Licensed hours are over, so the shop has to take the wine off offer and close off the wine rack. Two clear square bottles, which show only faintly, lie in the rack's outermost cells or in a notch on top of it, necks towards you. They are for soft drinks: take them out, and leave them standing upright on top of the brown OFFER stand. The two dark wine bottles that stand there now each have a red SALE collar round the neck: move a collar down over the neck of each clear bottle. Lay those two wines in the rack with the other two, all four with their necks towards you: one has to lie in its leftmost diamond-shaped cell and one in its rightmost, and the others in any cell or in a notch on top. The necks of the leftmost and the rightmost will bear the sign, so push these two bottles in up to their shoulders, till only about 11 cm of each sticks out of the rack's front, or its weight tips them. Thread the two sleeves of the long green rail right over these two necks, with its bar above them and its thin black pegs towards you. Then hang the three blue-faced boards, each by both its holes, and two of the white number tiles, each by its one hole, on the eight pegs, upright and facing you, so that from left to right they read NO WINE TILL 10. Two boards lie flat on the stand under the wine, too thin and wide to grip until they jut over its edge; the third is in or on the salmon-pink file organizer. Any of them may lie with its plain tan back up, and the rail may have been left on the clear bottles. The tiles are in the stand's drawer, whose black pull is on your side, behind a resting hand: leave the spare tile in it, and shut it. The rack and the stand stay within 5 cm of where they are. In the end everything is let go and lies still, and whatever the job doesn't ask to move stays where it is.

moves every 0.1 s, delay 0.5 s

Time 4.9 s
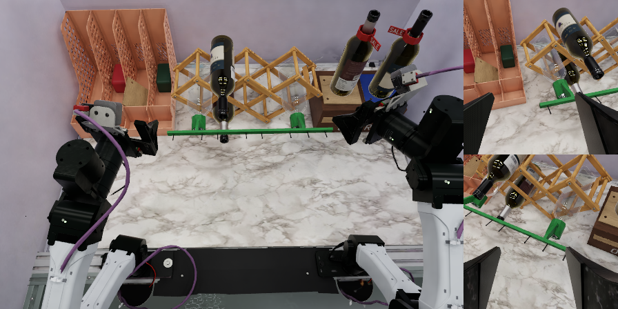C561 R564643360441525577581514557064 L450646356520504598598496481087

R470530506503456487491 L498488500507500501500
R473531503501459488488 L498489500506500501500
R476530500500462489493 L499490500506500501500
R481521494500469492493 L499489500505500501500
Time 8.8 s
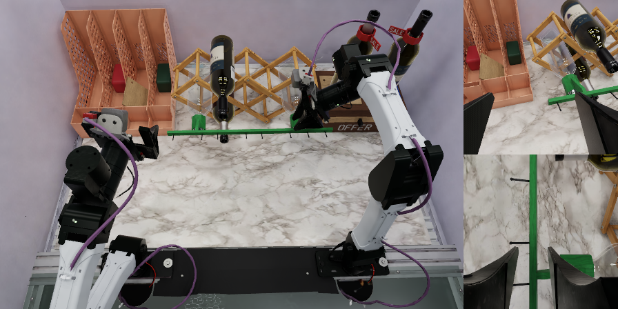C561 R544678375419558495497504600031 L449649357518501598598499482087

R485511506501504501500 L500496500
R490507505501504500500 L500496500
R494506504501504500500 L500496500
R499503503501504499500 L500496500
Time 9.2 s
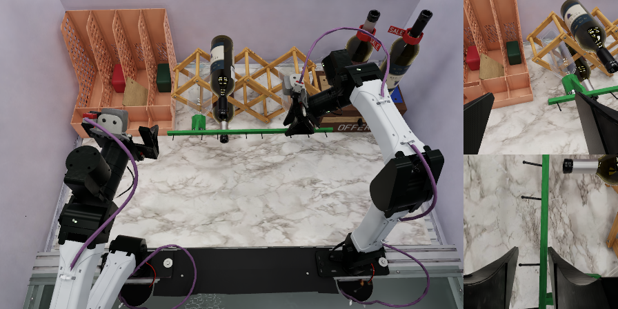C561 R537680372418556494495503600031 L449649357518501598598499482087

R501503503501503499500 L500496500
R501505504501503498500 L500496500
R501508507500502497500 L500496500
R501508506500502497469 L500496500
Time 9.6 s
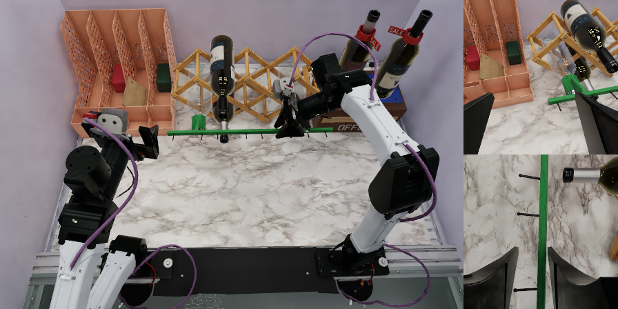C561 R532683373417555494495503600031 L449649357518501598598499482087

R501508506500502497469 L500497500
R501508506500502497481 L500497500
R501508505499502498493
R501508505499502498493
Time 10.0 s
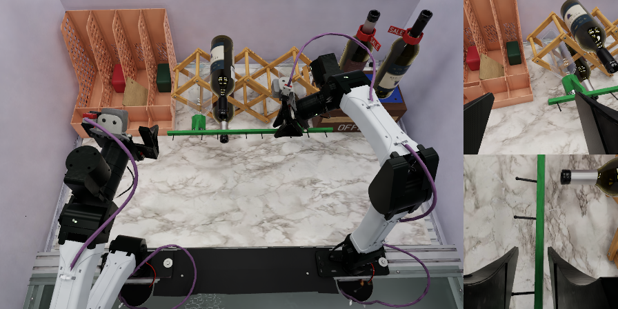C561 R532683373417555495495503600031 L449649357518501598598499482087

R501507505499502498493
R501508505499502498493
R501508505499502498493
R501508505499502498493
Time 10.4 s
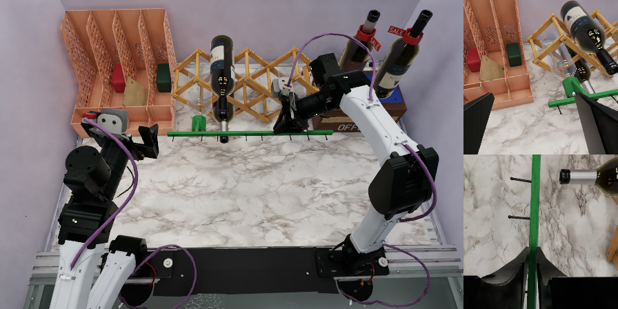C561 R532683373417555495496503600008 L449649357518500598598500482087

R501508505499502498493
R501508505500502498493
R501507505500502498493
R501507505499502498493
R501507505
R501507505500502498493
R501507505
R501507505
R501507505
R501507504
R502507504
R502507503
R502507503
R502507503
R502507503
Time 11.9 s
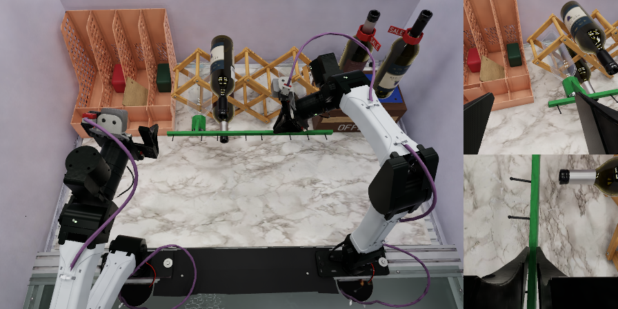C561 R532683374417555496496503600008 L449649357518500598598500482087

R502507503
R502507503
R502507502
R502507502
R502507502
R502507502
R502507501
R502507501499500498514
R502508501
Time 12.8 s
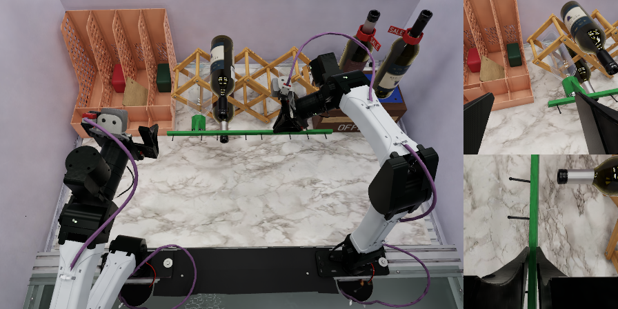C561 R531683374417556496497502600008 L449649357518500598598500482087

R502508501499501497514
R501504500
R501500498
R500499496
R499499496
R499499495
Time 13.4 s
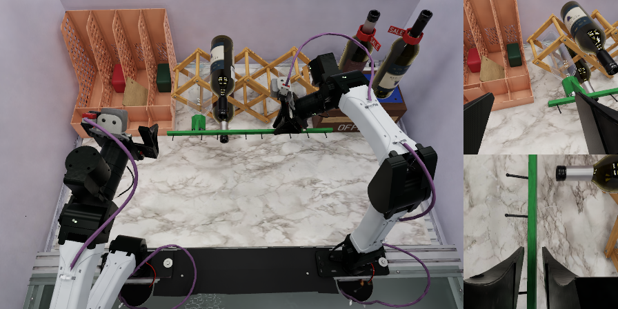C561 R532685375418557497498503600021 L449648357519500598598500481087

R499501495
R499503494
R499504493498499502500
R499503493
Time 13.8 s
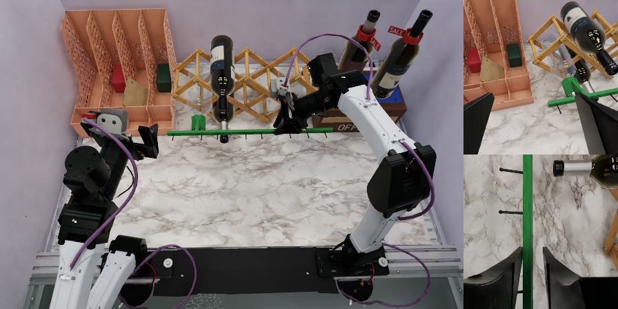C561 R532686376419559498498502600021 L449648357518500598598500482087

R498500494
R498498494
R498497494
R498496494
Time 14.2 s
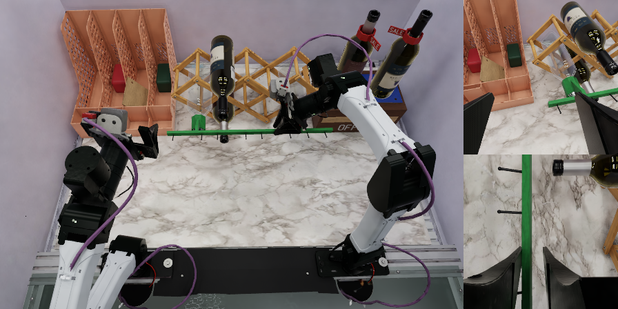C561 R532687376419559497498502600021 L449648357518500598598500482087

R499496493
R499496493
R498496493
R498496493
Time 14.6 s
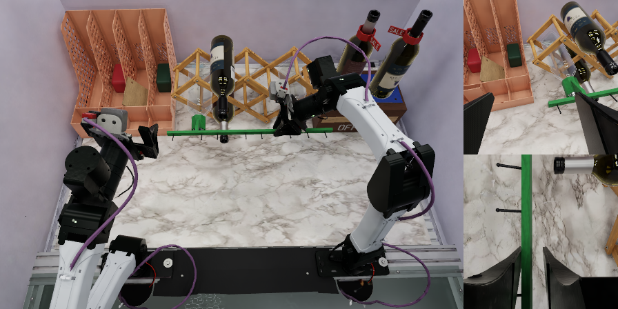C561 R532688376419559497498502600021 L449648357519500598598500481087

R499496493
R499496493
R499496493
R499496493
R499496493
R498496493
R498495494
R498494495
R498493496
R498493495
R498493495
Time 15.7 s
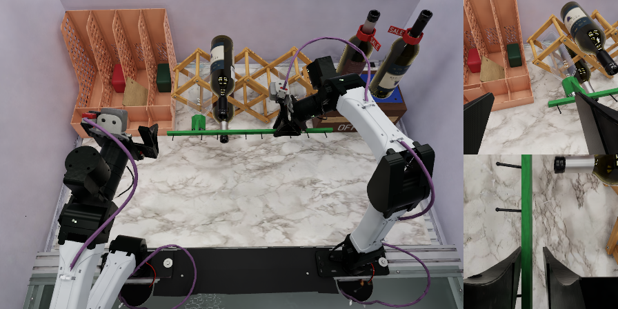C561 R532689375419559497498503600021 L449648357518500598598500482087

R498493495
R498493495
R498493495
R498493496
R499494496
R499495497
R500497497
R500498498
R500498498
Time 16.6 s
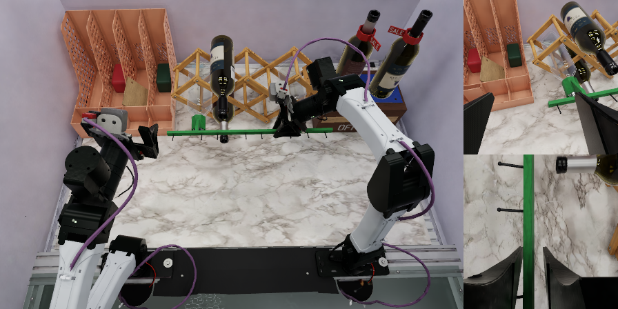C561 R532688375419558496498503600021 L449648357518500598598500482087

R500498498
R500498497
R500498497499500500478
R500498498499500500478
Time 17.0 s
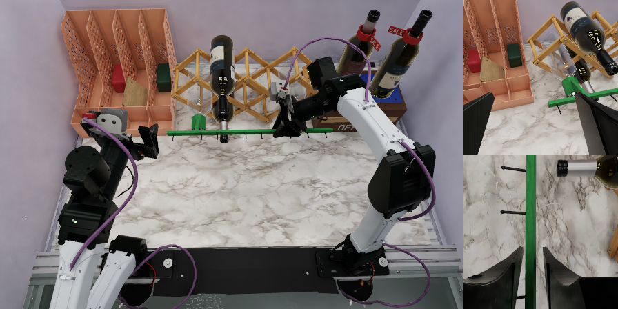C561 R532688375418557496498503600021 L449648357518500598598500482087

R500498498499500500487
R501499499499500500493
R501499499499500500493
R501499499499500500493
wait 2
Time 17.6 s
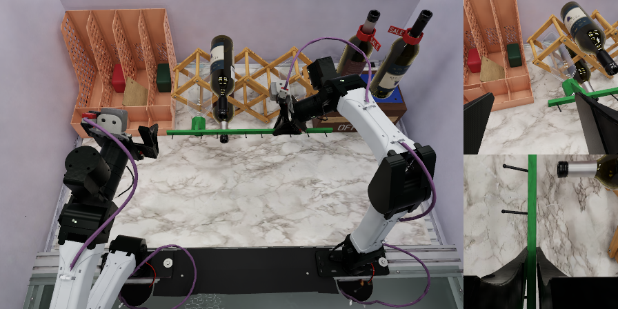C561 R532687374418557496498503600008 L449648357518500598598500482087

hold
hold
hold
hold
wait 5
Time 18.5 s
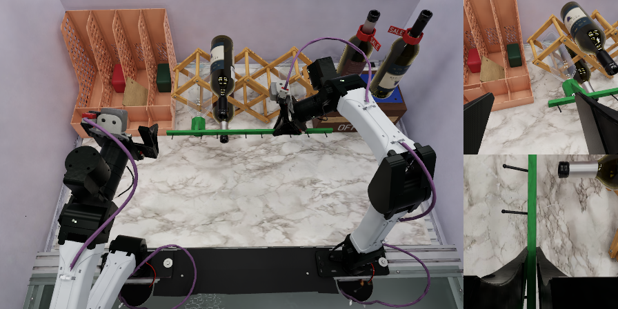C561 R532687374418557496497504600008 L449648357518500598598500482087

hold
R500500502
R499498502503500500493
R498495502504500501493
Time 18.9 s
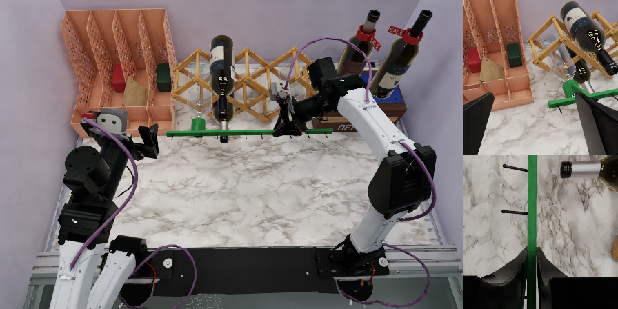C561 R532687373418557495497505600008 L449648357518500598598500482087

R499495497504500501493
R500494493503500501493
R500495488503500501493
R499497483
R498498481
R497498481503500501493
R497498483503500502493
R497499485504500502493
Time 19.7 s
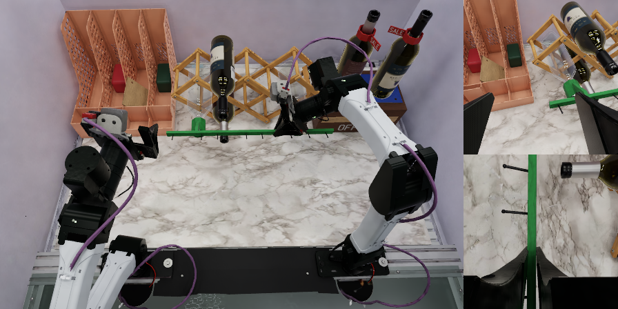C561 R532686372418557495497504600008 L449648357518500598598500482087

R497500481504501501493
R497501476504501501493
R497501476503501501493
R498500480504501501493
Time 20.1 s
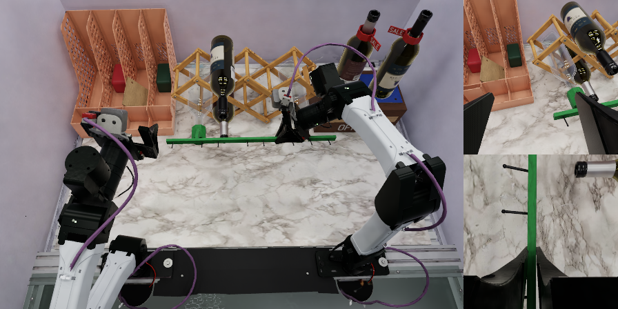C561 R533685365418557494497505600008 L449648357518500598598500482087

R498503490503502500493
R499507495501502499493
R499508501
R499508504
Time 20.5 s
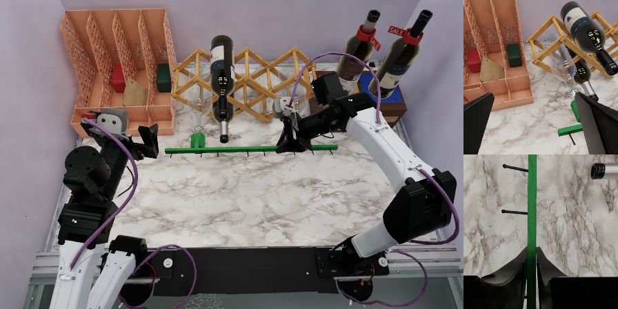C561 R532685356417556493496505600008 L449648357518500598598500482087

R499507505
R499507505
R499506505503501499493
R499506505503501499493
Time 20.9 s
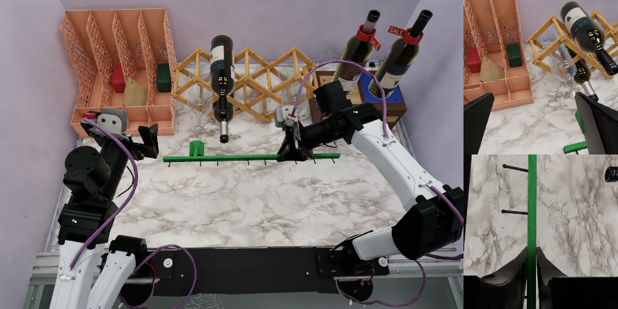C561 R533684352417556494496506600008 L449648357518500598598500482087

R499506505503501499493
R499506505503501499493
R498506505503501499493
R498505504
R498503504
R499501504
R499501503
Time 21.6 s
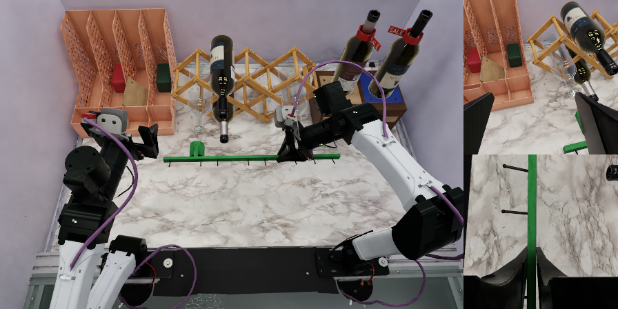C561 R533684352417556494496506600008 L449648357518500598598500482087

R499500502
R499500502
R500500502
R500500502
